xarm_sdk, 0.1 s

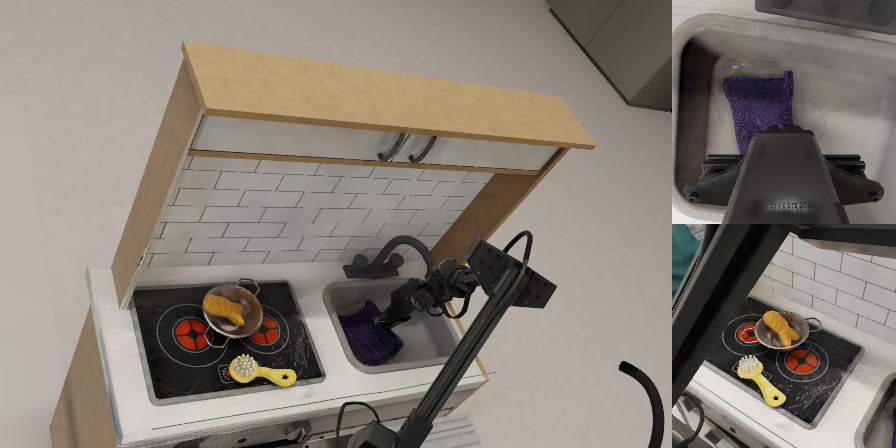R 281 -219 63, 23 2 -97, 16 -99 2, 9. Camera -204 498 912, 54 -53 -65, -33 -84 42
arm.set_servo_cartesian([281.1, -219.5, 63.4, 179.0, -13.1, 9.6])
arm.set_gripper_position(131)

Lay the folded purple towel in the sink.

arm.set_servo_cartesian([278.9, -237.1, 47.1, 179.3, -13.0, 8.7])
arm.set_gripper_position(0)
